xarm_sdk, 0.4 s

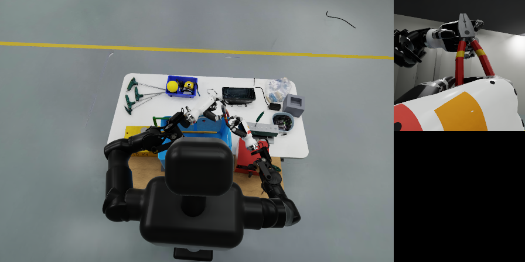R 437 -131 334, 9 84 54, 98 -17 9, 10, tips -40 133 182, -44 168 202, -47 126 145, -65 132 133, -87 137 128. L 442 -107 418, 1 -97 -24, 93 -8 35, 35, tips 36 103 197, 38 173 208, 41 119 149, 61 124 139, 84 127 136. Camera -169 -10 1284, 50 2 -87, 6 -100 2
right.set_servo_cartesian([436.7, -130.5, 333.7, 9.4, -56.8, -107.5])
right.set_gripper_position(93)
right.move_thumb(-40.1, 132.6, 182.4)
right.move_index(-44.5, 168.0, 201.9)
right.move_middle(-46.5, 125.7, 145.0)
right.move_ring(-65.0, 131.7, 132.8)
right.move_little(-87.4, 136.8, 128.4)
left.set_servo_cartesian([442.1, -106.7, 418.0, 124.9, 64.7, 32.8])
left.set_gripper_position(300)
left.move_thumb(35.8, 102.9, 196.6)
left.move_index(38.5, 172.9, 208.4)
left.move_middle(41.2, 119.2, 149.2)
left.move_ring(61.4, 124.0, 139.4)
left.move_little(84.2, 126.9, 136.5)

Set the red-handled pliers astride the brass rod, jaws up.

right.set_servo_cartesian([436.3, -130.1, 333.6, 9.4, -56.8, -107.4])
right.set_gripper_position(0)
right.move_thumb(-40.1, 132.3, 182.6)
right.move_index(-44.5, 168.1, 201.9)
left.set_servo_cartesian([442.9, -109.3, 416.0, 125.2, 64.5, 33.4])
left.set_gripper_position(0)
left.move_thumb(36.1, 106.5, 196.5)
left.move_index(38.8, 168.9, 208.4)
